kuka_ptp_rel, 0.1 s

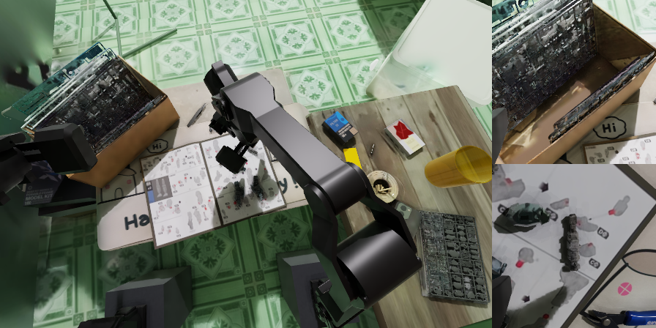R joints 23 117 94 -63 11 -23, 387 -102 73, 14 -14 -98, 70 -69 20, 86. L joints 0 71 74 -45 -1 -1, 352 230 280, 75 2 -66, 2 -100 0, 86. Camera 177 -56 584, 29 -4 -96, -13 -99 0

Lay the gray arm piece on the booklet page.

R: PTP_REL {A1 -1.12, A2 -0.52, A3 -0.58, A4 0.64, A5 -0.98, A6 -0.59}
R: GRIP(86.0)
